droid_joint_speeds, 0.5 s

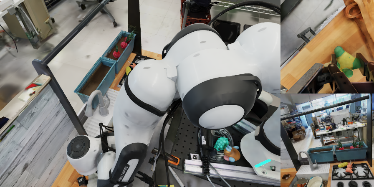R joints 26 59 3 -101 -6 160 72, 526 304 146, -2 1 -100, 63 78 0, 40. Camera 286 422 1017, 25 -55 -80, -91 -41 0

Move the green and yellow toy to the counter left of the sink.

[0.00, 0.00, 0.00, 0.00, 0.00, 0.00, 0.00, 1.00]
